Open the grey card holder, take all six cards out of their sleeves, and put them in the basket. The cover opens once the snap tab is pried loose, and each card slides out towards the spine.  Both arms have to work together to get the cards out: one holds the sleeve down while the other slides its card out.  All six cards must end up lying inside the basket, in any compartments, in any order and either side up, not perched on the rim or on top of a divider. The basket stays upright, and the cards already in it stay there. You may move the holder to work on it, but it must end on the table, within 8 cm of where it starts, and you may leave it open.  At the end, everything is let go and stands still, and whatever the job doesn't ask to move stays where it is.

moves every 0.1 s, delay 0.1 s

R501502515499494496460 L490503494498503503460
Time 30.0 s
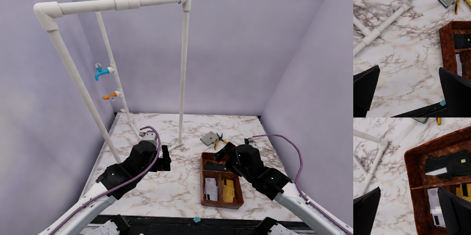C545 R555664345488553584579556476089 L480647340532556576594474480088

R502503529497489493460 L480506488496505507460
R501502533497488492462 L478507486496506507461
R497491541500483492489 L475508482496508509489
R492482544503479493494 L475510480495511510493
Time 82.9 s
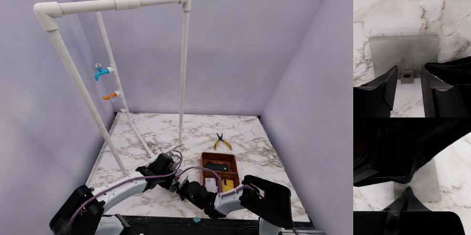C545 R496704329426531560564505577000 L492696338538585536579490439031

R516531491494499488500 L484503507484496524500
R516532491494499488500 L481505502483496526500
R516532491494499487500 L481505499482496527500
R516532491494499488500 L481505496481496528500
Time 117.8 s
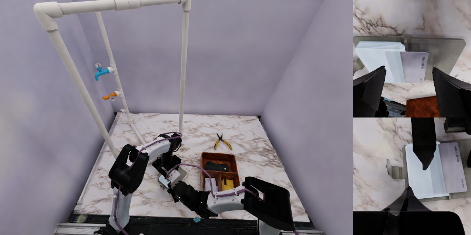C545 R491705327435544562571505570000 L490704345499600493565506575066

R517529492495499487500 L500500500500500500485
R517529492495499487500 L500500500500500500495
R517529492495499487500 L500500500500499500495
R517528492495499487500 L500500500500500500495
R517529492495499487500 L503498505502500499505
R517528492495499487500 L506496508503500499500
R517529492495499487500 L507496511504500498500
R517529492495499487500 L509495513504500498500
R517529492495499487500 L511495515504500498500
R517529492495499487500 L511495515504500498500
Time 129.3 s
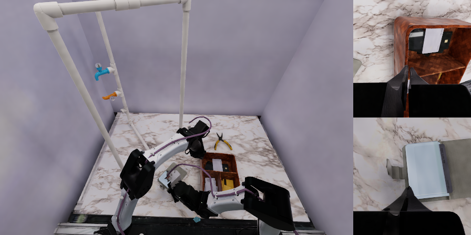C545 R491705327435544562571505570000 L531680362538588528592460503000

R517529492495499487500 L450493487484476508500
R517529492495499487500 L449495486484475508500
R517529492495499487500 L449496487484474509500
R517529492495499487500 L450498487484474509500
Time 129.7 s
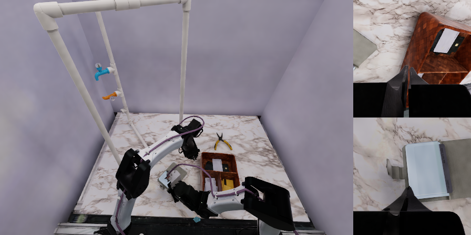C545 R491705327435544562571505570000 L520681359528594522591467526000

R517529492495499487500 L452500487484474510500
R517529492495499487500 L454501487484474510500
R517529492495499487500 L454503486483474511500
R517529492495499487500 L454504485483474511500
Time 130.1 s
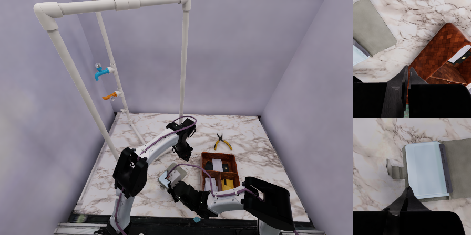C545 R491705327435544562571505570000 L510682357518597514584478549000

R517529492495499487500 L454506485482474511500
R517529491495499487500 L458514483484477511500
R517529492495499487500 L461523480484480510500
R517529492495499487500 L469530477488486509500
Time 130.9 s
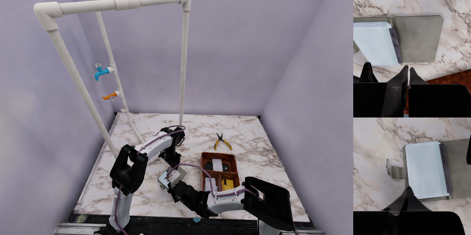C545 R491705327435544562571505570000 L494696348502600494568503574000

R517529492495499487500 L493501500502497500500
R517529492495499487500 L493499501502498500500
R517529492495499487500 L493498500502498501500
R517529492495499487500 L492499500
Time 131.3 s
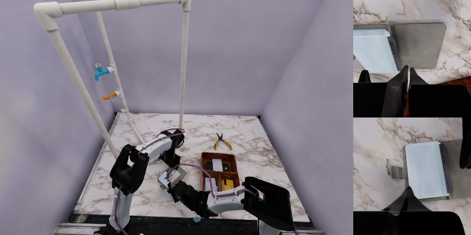C545 R491705327435544562571505570000 L494700348503600496567501574000

R517529492495499487500 L492499499
R517529492495499487500 L492500499
R517529492495499487500 L492499498
R517529492495499487500 L491497498500498502500
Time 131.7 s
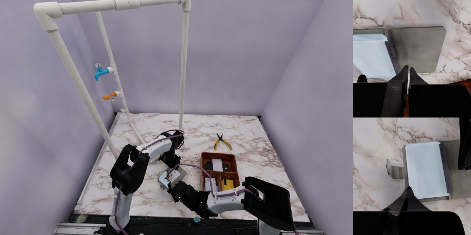C545 R491705327435544562571505570000 L494702348504600497567500574000

R517529492495499487500 L491495498499498502500
R517528492495499487500 L491494498499498502500
R517529492495499487500 L491493498499498502500
R517529492495499487500 L491493498499498502500
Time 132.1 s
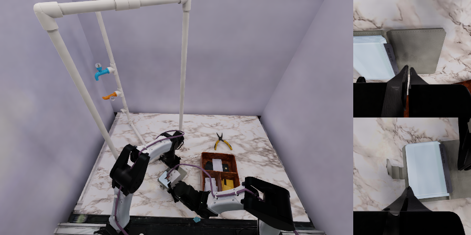C545 R491705327435544562571505570000 L494703348504600497567499574000

R517529492495499487500 L492493498499498502500
R517528492495499487500 L493494498
R517528492495499487500 L495494497
R517529492495499487500 L497496497
R517529492495499487500 L498498498
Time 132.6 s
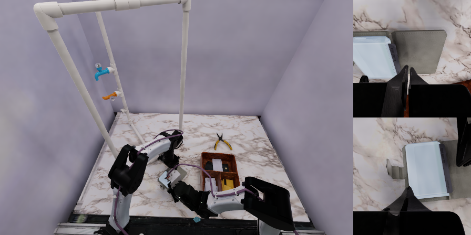C545 R491705327435544562571505570000 L493701348503600497566500575000

R517529492495499487500
R517529492495499487500
R517529492495499487500
R517529492495499487500
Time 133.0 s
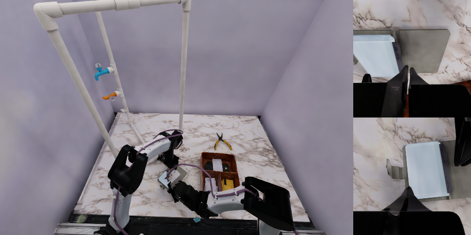C545 R491705327435544562571505570000 L492701348502600497566501575000

R517529491495499487500 L501501502
R517529492495499487500
R517529492495499487500
R517529492495499487500
R517529492495499487500
R517529492495499487500
R517529492495499487500
R517529492495499487500
R517529492495499487500
R517529492495499487500
R517529492495499487500
R517529492495499487500 L501504501
R517529492495499487500 L501507501501499500500
R517529491495499487500 L500511501
R517529492495499487500 L499515499
R517529492495499487500 L497514496
R517529492495499487500 L494514491
R517529492495499487500 L492512489497499502500
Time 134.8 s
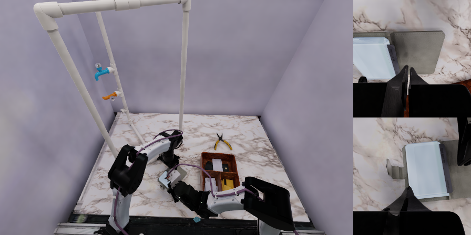C545 R491705327435544562571505570000 L493702349504600499565498576000

R517529492495499487500 L491510489497499502500
R517529492495499487500 L492507489
R517529492495499487500 L492505489
R517529492495499487500 L492504489
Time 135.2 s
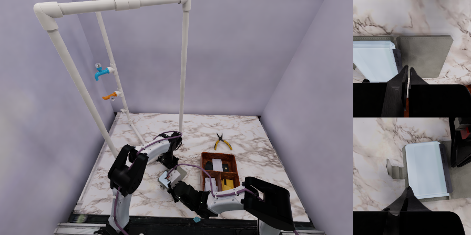C545 R491705327435544562571505570000 L491704347503600497565501576000

R517529492495499487500 L492502489
R517529492495499487500 L494500492
R517529492495499487500 L495498493
R517529491495499487500 L496499494
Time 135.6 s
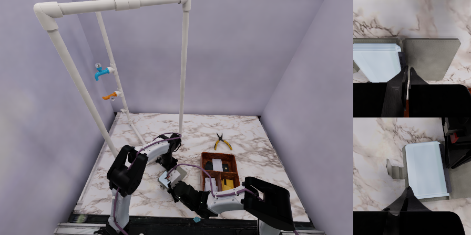C545 R491705327435544562571505570000 L490705346502600497565501576000

R517529492495499487500 L496500494
R517528492495499487500 L496500494
R517529492495499487500 L496500494
R517529492495499487500 L497500495
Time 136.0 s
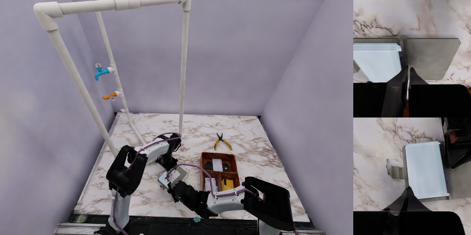C545 R491705327435544562571505570000 L490704346503600497565501576000

R517529492495499487500 L497500496
R517529491495499487500 L499500498
R517529492495499487500
R517529492495499487500
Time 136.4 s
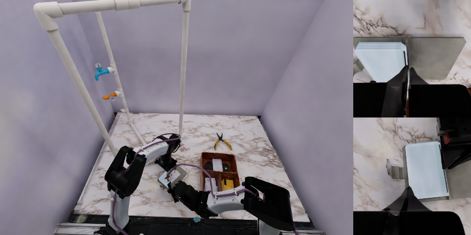C545 R491705327435544562571505570000 L490704345502600497565501576000

R517529492495499487500
R517529492495499487500 L499500499
R517529492495499487500 L498500498
R517529492495499487500 L498500498
R517529492495499487500 L498500498
R517529492495499487500 L502494503501500499500
R517529491495499487500 L505488507
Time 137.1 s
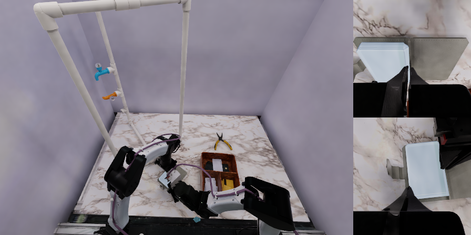C545 R491705327435544562571505570000 L489704344502600497565501576000

R511515495497499492500 L513484510
R504501498499500496500 L521480514
R500493500500500499500 L525481516
R502485499 L531494516
R502477498 L534507512496501502500
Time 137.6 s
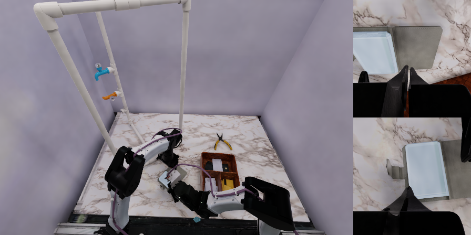C545 R491705327435544562571505570000 L494698349505600502564495577000

R503476498500500500500 L529513508495501503500
R501472499 L524517506495501502500
R497468500501500503500 L518517504496500502500
R495469500502500504500 L514514504497500502500
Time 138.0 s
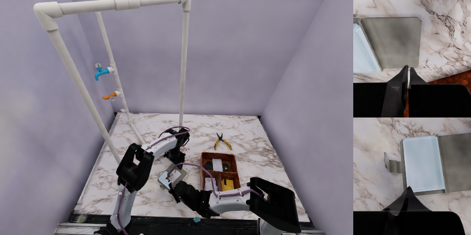C545 R494704325438548561571503570000 L501700353504600500564498576000

R490473498502503505500 L511511502
R484477497502505505500 L509507499
R482480497503508505500 L507504499
R479480497503508506500 L507504500
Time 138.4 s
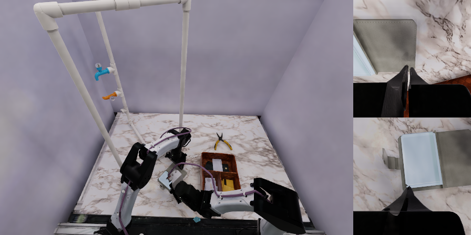C545 R495703324439550562572502569000 L503702353503600498564499577000

R482484498503508505500 L507504500
R487488502502507505500 L506504499
R487489504502506505500 L503504498
R486489505502505505500 L500502498
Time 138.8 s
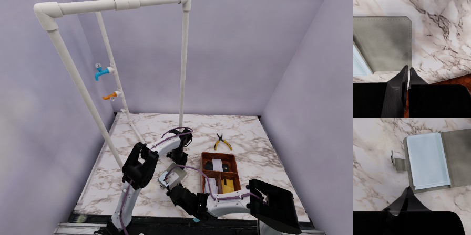C545 R493704323442550565575501566000 L505703354503600498565500576000

R484487504503504506500
R484483504503504507500
R484479503503503507500
R483476503503503508500
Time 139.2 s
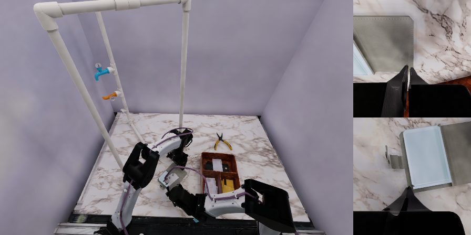C545 R493708323445551565576500565000 L505703353502600497565501576000

R483476503503502508500
R484477503503502508500
R486480502503502507500
R491486502502502505500
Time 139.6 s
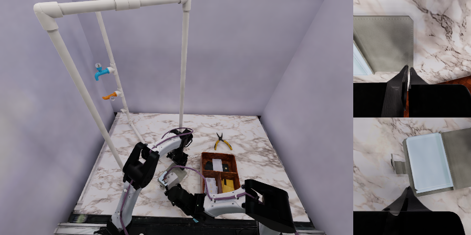C545 R491705324444549567577502564000 L505703353502600497565501576000

R495490502501501503500
R498494501
R499496501
R500497501
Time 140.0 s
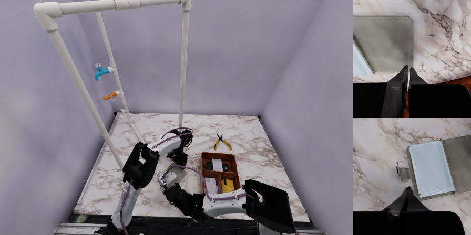C545 R489703324443546568578503563000 L505703353502600497565501576000

R500498501
R500497500
R500498500
R500498500
R500498500
R500498500
R500498500
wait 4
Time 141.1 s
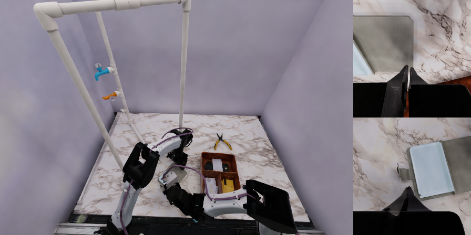C545 R489702324443546568578503563000 L505703353502600497565501576000

hold
R500503500 L500502500
R500505500 L500505500
R500507499 L500508499
R500509499 L500510499
R501512498 L500513498
R502515498 L499515497
R502518498 L497515496
